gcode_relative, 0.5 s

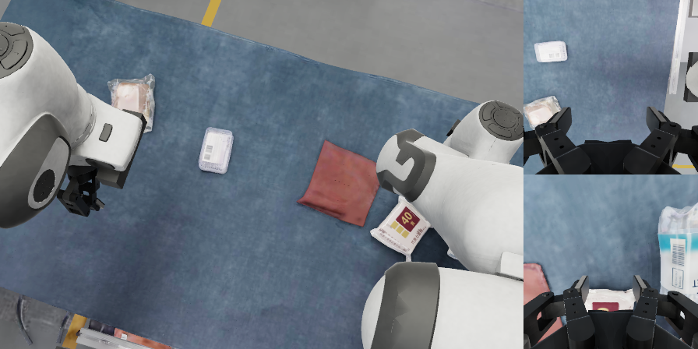R 520 -297 56, -2 -1 -100, -38 -93 2, 52. L 329 240 323, 1 -1 -100, -100 1 -1, 85. Camera 147 -40 1019, 32 8 -94, 25 -97 0

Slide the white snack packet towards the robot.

T1 G91 G1 X-41.3 Y15.3 Z-6.6 A0.0 B-0.2 C-2.2 S52.0
